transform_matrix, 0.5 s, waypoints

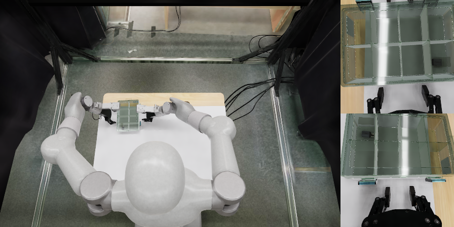R 458 141 29, 7 67 -73, 99 4 13, 35. L 456 329 31, 1 -42 -91, -100 -4 1, 70. Camera 2 -37 1374, 33 1 -94, 0 -100 -1
right matrix: -0.117 0.990 0.074 0.458 0.738 0.037 0.674 0.141 0.665 0.133 -0.735 0.029; gripper: 0.035
left matrix: 0.041 -0.999 0.014 0.456 -0.905 -0.043 -0.424 0.329 0.424 0.005 -0.906 0.031; gripper: 0.070

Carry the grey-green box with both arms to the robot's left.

right matrix: -0.122 0.990 0.078 0.461 0.739 0.038 0.672 0.126 0.662 0.139 -0.736 0.050; gripper: 0.066
left matrix: 0.038 -0.999 0.014 0.455 -0.927 -0.041 -0.374 0.345 0.374 0.001 -0.927 0.054; gripper: 0.071
